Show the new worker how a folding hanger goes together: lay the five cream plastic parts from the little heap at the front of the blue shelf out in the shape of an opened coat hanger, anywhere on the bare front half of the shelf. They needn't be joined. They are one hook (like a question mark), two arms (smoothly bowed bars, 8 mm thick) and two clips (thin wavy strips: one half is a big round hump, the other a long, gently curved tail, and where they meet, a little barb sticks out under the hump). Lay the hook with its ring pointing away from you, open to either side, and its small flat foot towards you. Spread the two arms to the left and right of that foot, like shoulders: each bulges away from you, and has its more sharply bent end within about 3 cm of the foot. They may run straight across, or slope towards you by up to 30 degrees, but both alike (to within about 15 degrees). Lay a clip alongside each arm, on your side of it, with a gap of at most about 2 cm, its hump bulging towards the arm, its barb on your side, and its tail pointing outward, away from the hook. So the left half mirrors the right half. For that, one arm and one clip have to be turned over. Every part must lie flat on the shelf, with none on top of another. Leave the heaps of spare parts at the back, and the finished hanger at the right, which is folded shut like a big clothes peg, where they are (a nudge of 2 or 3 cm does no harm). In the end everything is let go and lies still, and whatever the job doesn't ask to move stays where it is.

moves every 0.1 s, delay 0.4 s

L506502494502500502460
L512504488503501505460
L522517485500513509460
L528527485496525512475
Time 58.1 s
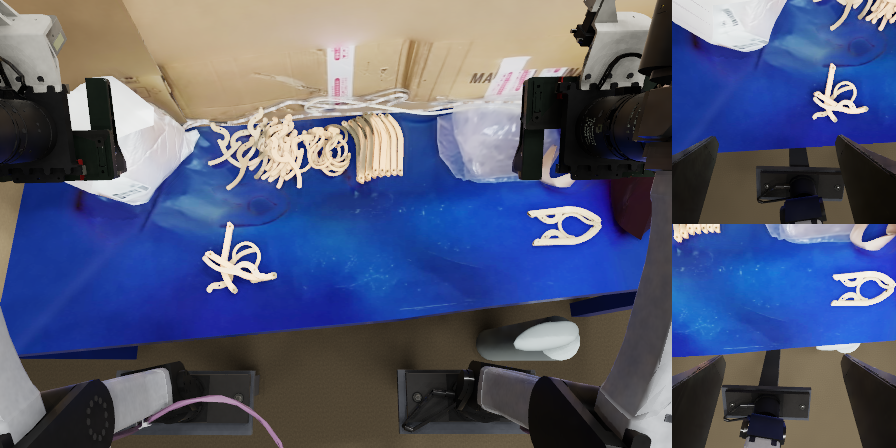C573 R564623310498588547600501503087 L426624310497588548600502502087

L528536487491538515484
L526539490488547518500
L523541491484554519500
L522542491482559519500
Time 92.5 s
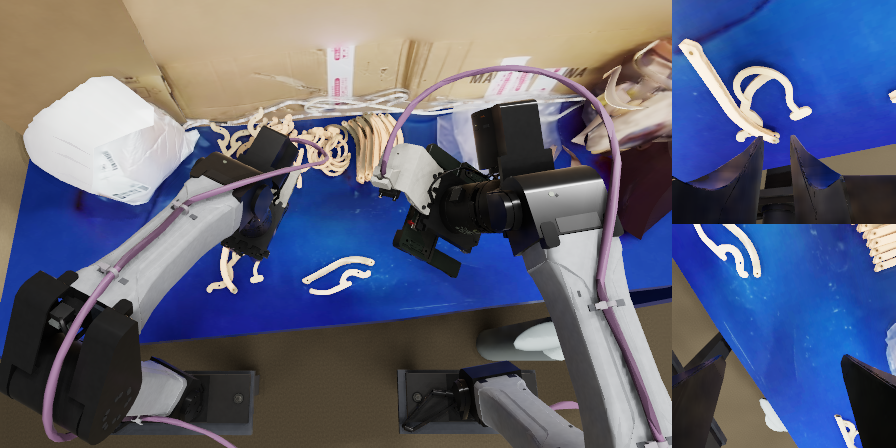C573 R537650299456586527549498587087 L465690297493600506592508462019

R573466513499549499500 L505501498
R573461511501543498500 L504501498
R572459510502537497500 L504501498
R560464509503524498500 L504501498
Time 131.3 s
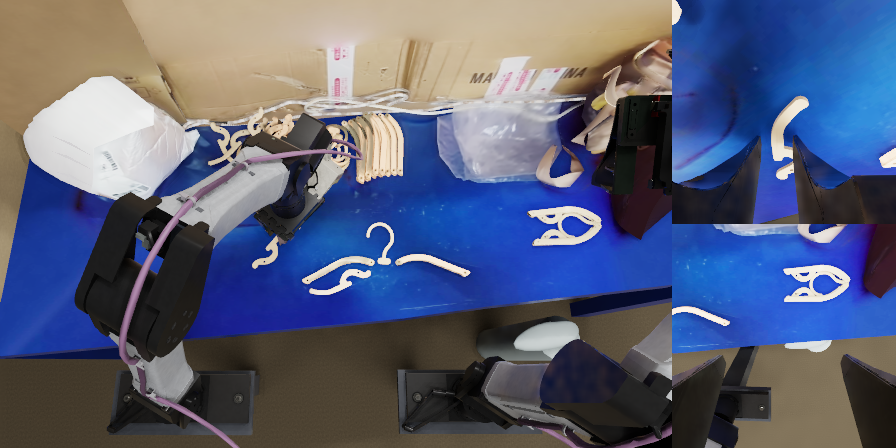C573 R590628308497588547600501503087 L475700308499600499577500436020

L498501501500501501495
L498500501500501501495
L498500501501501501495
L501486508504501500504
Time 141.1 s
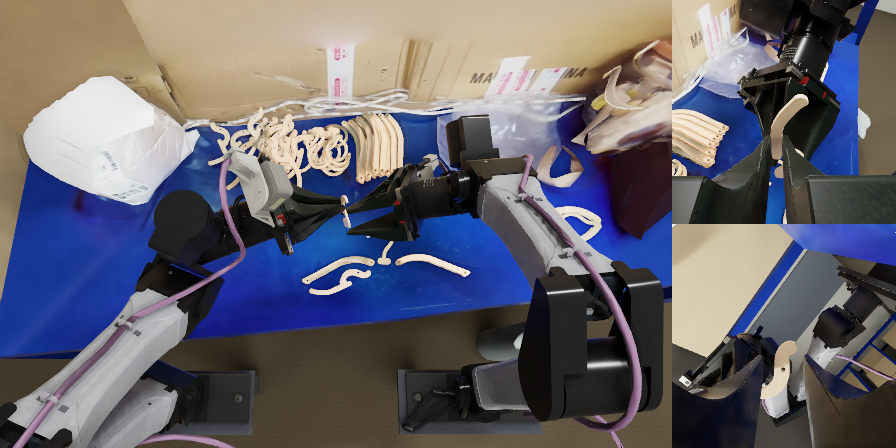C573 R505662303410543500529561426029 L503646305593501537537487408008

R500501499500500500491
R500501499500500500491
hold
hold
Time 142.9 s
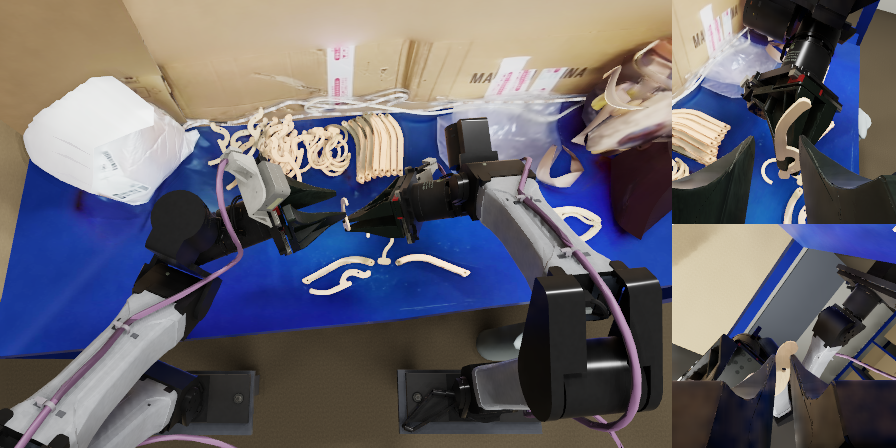C573 R505663302409542499529560425010 L500643305592498539539490408032

R535508499555473492491 L436467498497472515509
R531510495565466489491 L437465503497469519500
R524513494567459489491 L436483510487466522500
R521515493565455489491 L432497518478463523500
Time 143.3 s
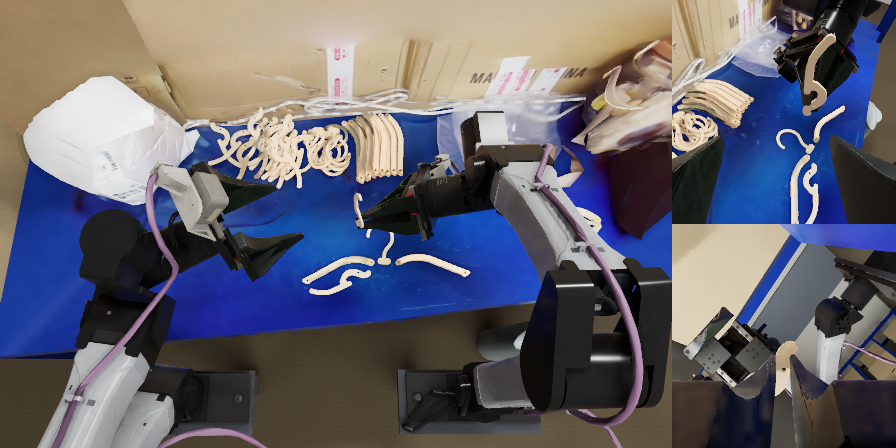C573 R512659302411545498534564431010 L479642300583511555556482419087

R520515495563452490491 L428498520475463524500
R519514495561450490491 L424497517473462524500
R520518492556448492491 L421492512472465523500
R520522487551446493491 L419489509471467522500
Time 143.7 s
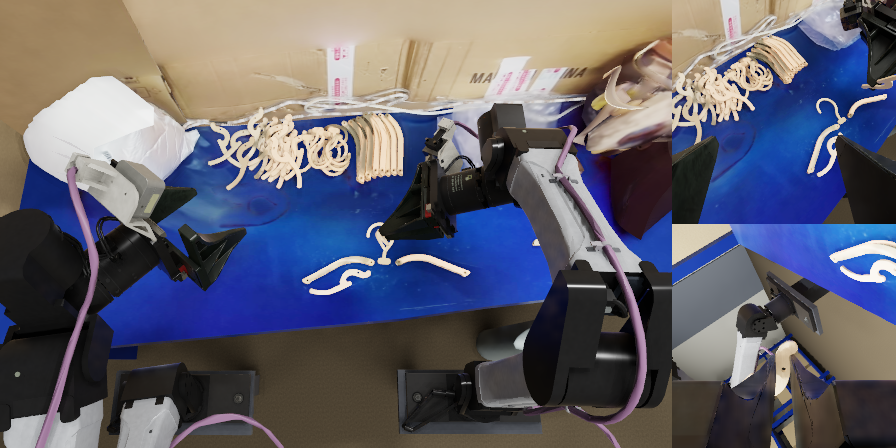C573 R519663298418557496557581490010 L460632300556535575583485446087

R520524488547444494491 L420490508473473518500
R519524489544442495491 L423491507475479515500
R518523496543441497491 L438491506482488509500
R516522499542440498491 L453490507489495504500
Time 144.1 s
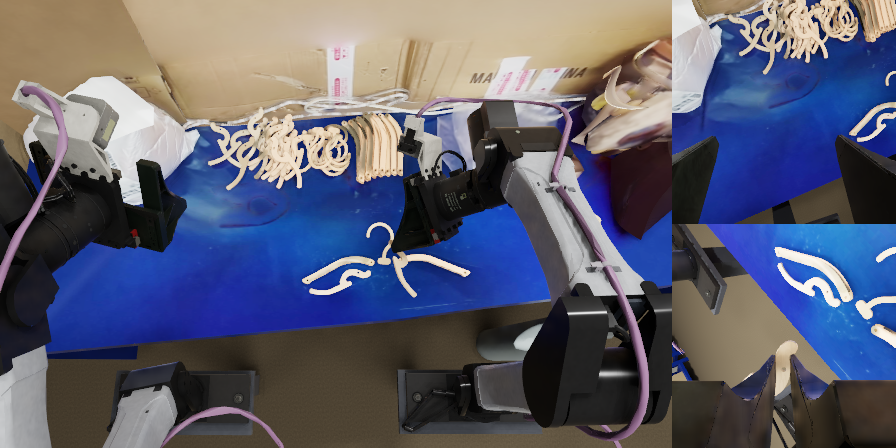C573 R523669294428569490552562559010 L438629304517569570598493483087

R514523499536443499491 L468494505494499502500
R513524499532447500491 L478497504497501501500
R510533499523457501491 L490510502496502498500
R509540497515465501491 L497520501494502496500
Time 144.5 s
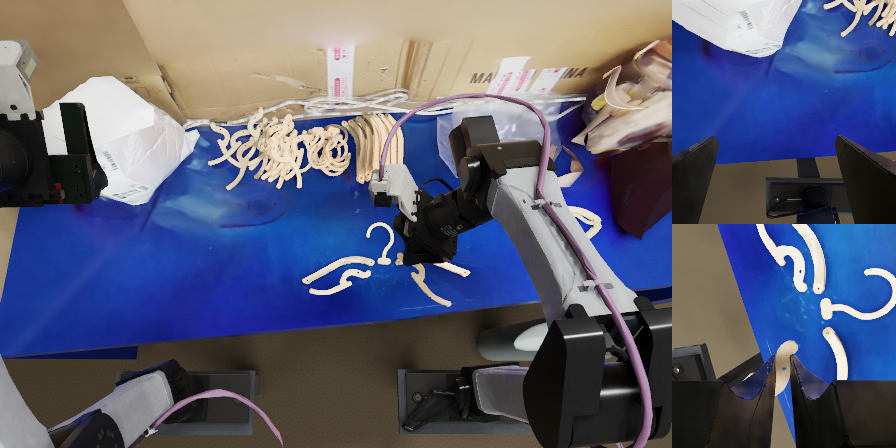C573 R528677290441578482508528596010 L416625307497585553600502503087

R506538496507478500491 L502520501494502495500
R504536495501488499491 L503518502495502495500
R503525496500494499491 L502513502497501496500
R502518495499497499491 L502512502497501496500
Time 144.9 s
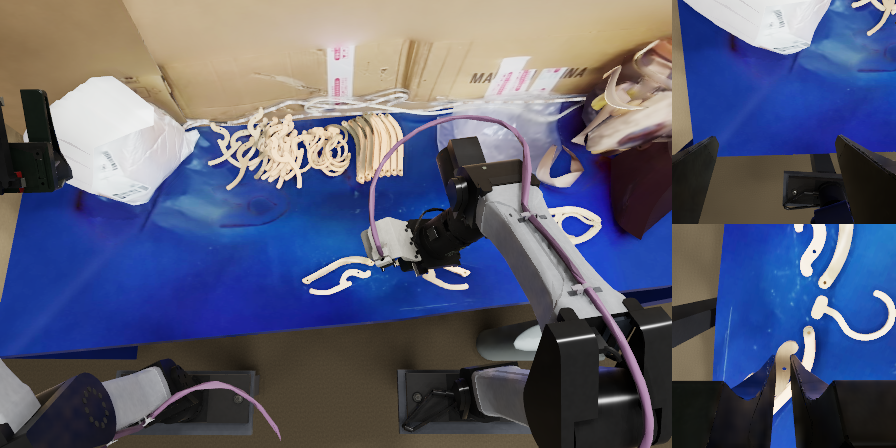C573 R530687290450584478464503593010 L410624307494586551600505504087

R501509497 L502512502497501496500
R501504499500499500491 L503511503497501496500
R501502499 L503511503497501496500
R501502499 L503511503497501496500
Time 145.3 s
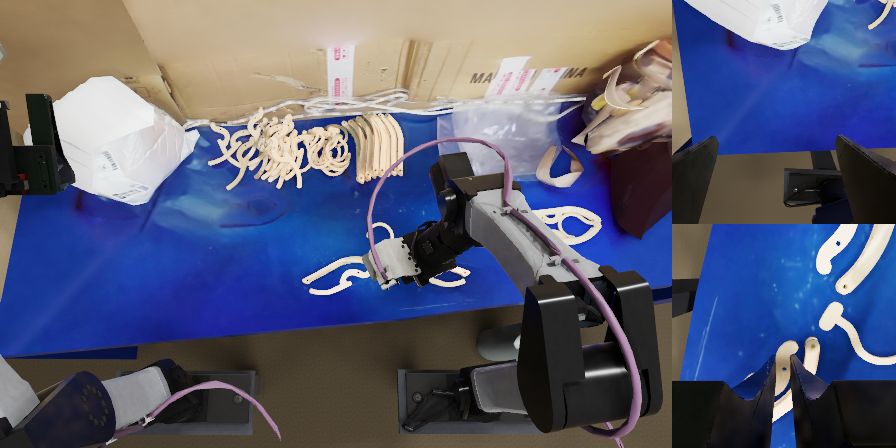C573 R531696289453585475455501590010 L410625307495587550600504503087

R501502498 L503511503497501496500
R501502498 L503511503497501496500
R501502498 L503511503497501496500
R501502498 L503510502498501497500
R501502498 L502507501
R501502498 L501502501
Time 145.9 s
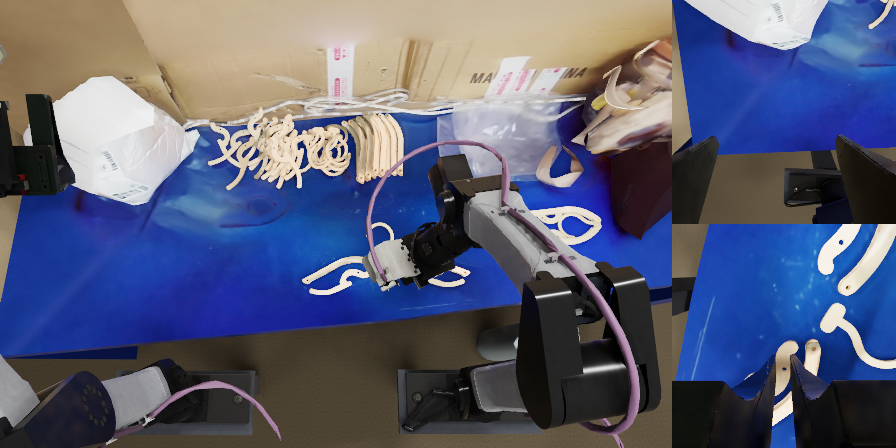C573 R531696290453585475455501589010 L410626307495587549600504503087

hold
hold
hold
hold
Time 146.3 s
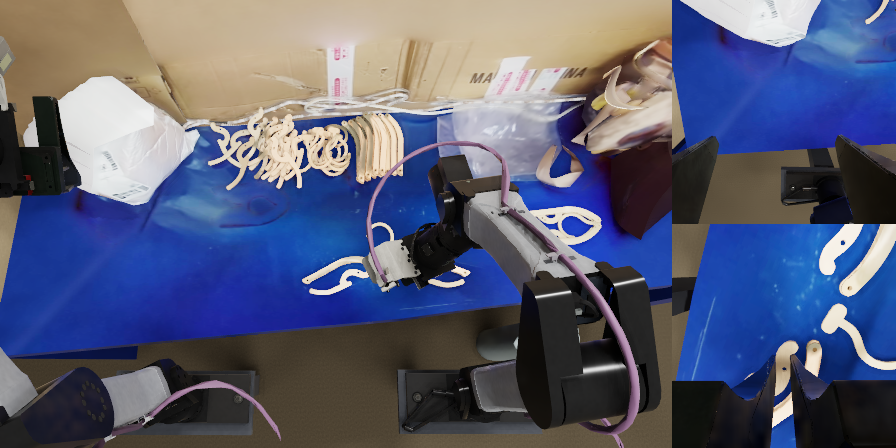C573 R531697289453585475455501589010 L411628308498588547600502502087

R500500500499500500514
R500500500499500500509
R500500501500500500506
hold
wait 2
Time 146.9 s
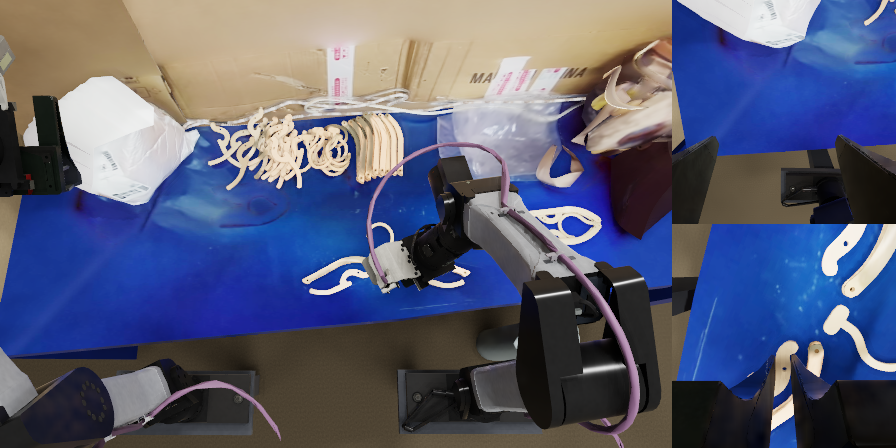C573 R531697289453585475454501589020 L411628308498588548600501502087

hold
R498479511505500501500
R496458521510500502500
R502438523511505501540
R509429520511510500540
R524431514507522497540
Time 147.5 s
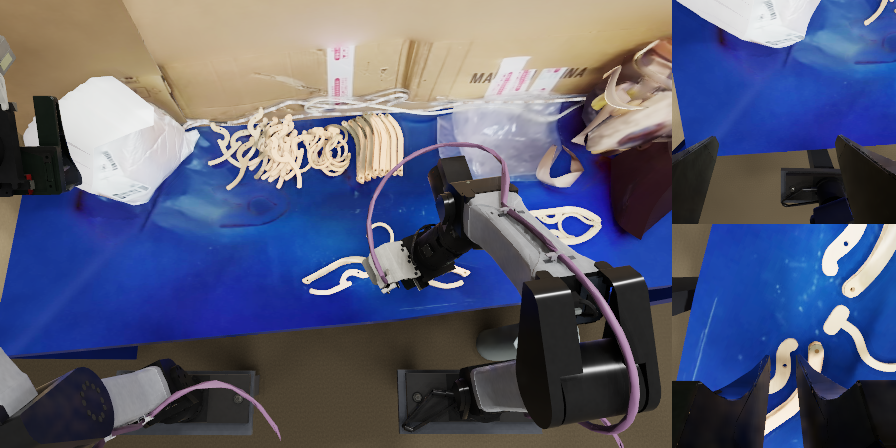C573 R531697289453585474454502589019 L411628308498588547600501502087

R536435515505533495530
R543442515503543494521
R545448514502549494506
R545453511500554495500
